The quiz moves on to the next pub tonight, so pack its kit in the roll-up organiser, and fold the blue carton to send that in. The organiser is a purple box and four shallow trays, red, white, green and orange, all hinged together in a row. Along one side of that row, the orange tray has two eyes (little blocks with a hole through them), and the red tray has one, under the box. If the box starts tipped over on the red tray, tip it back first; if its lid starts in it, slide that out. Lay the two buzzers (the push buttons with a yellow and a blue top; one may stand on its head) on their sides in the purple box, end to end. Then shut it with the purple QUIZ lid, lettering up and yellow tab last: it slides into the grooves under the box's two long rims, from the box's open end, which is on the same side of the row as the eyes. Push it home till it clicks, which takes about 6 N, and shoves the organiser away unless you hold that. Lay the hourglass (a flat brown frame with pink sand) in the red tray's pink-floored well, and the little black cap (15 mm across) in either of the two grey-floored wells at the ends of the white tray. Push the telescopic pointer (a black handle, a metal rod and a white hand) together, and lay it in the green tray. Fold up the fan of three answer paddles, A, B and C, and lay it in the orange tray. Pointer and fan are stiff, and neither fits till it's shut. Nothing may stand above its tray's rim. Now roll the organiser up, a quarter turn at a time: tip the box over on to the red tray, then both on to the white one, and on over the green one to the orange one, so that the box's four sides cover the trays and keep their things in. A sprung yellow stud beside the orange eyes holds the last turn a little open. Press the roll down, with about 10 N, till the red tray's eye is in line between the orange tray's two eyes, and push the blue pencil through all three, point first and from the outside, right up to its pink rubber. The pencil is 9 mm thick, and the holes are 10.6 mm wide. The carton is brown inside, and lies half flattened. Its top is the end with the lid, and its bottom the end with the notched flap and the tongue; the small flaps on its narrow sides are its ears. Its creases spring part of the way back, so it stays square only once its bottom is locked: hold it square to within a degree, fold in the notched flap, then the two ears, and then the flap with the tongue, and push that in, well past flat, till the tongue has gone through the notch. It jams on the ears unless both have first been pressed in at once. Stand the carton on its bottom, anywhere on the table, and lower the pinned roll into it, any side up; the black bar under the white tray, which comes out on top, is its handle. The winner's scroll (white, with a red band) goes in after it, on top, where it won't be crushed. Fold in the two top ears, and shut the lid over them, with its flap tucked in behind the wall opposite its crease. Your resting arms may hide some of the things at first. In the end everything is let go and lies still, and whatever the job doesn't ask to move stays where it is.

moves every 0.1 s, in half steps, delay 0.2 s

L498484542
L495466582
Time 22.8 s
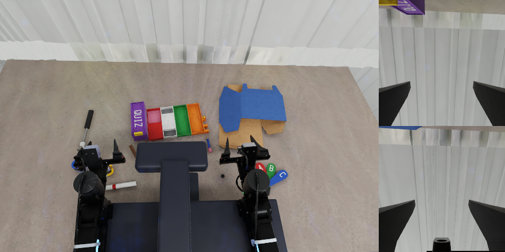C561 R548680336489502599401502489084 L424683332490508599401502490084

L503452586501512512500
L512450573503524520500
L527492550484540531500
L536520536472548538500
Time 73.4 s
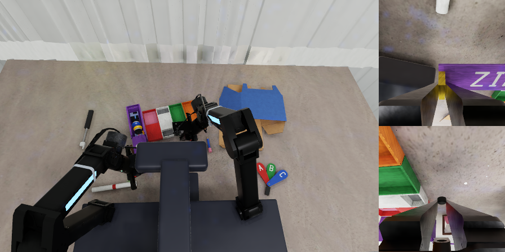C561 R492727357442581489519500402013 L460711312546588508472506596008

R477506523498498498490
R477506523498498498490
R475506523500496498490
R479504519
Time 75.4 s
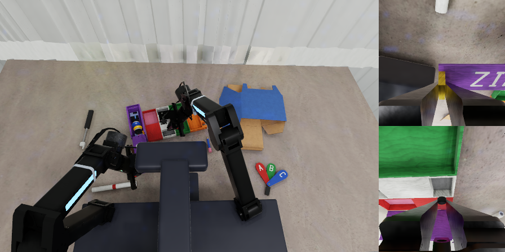C561 R479727368444581485525499403013 L460710313547588508472506596008

hold
R500518500502498500490 L498502506498500502493
R500534502 L495506514
R500548502 L495512512
R500550500 L498516506498500502493
R500530500502500500514 L498512502
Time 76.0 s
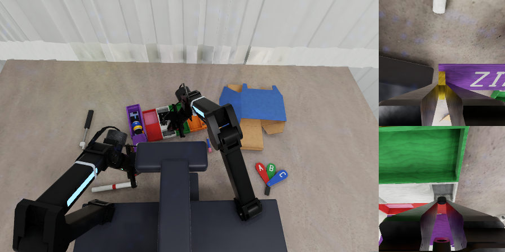C561 R479731369444582485525499403013 L460711314546588507472506596008

R500512500502498500512 L498508500
R500500502500500500510
R500500502502500500506
R500500502502498500506
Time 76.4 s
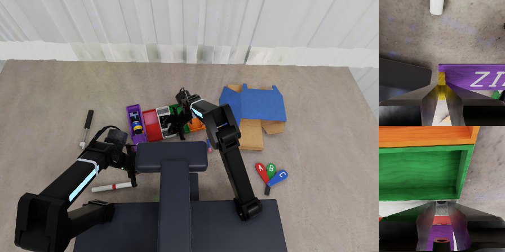C561 R479736368444582485525499403018 L460712315546589507472507596008

R500500502502500500506
R508472506502498500508 L496506504502500502493
R517444511502498500508 L495508512504500502493
R517438511502498500507 L493508514
R539460520500500498513 L493508516506498502493
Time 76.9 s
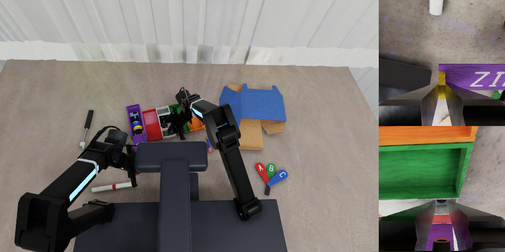C561 R480734369445582484525499403023 L460713315546589507472507596008

R559488524498498498512 L493508516506500502493
R576502529498498496507 L493508518506500502493
R553506517 L495504512
R547504515498496498516 L495502514
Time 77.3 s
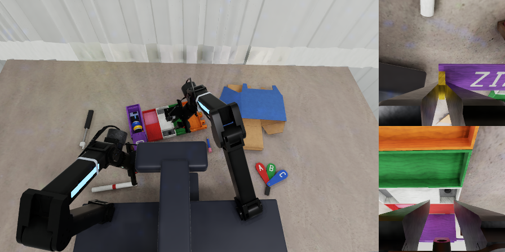C561 R489727375445582486525501403038 L459714318545589510472503596008

R551502519498496498516 L493502520
R570504528496498498509 L493504524502500502493
R555504519 L495502516
R549504515496496498515 L493502516
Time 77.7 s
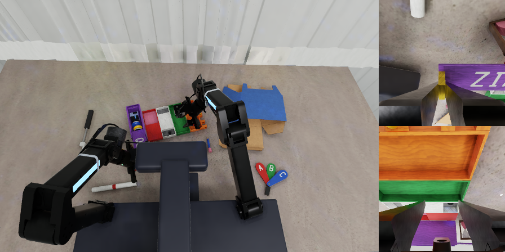C561 R497728380446583486526501404052 L458715321545589511472502596008

R551502517498494498515 L493500522
R569504524498496498509 L490502525502500502493
R555504515 L493500516
R551504513496498498511 L493500518
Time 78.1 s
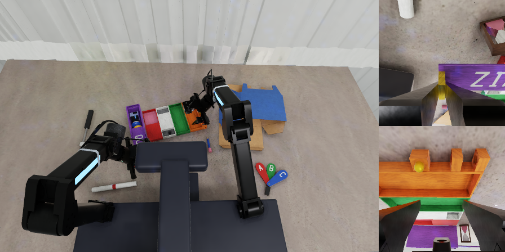C561 R507728385447584486528501404067 L457715324544589512472501596008

R551502517496496498511 L493500524
R567504524496496498507 L490500529
R555506511494498498500 L493500520
R524504493494498500500 L493500522500500500514
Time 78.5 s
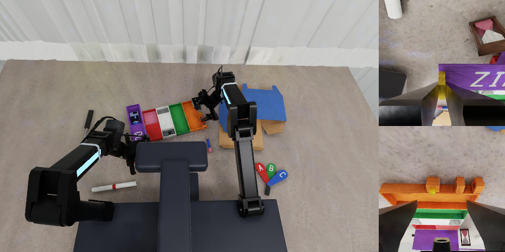C561 R518729391449585487528502404077 L456715329544589512472501596008

R499500486494498502500 L490498527500500500506
R493498490 L490496535500502502517
R496496492 L492496534498506508511
R498496492 L492498534495514518517
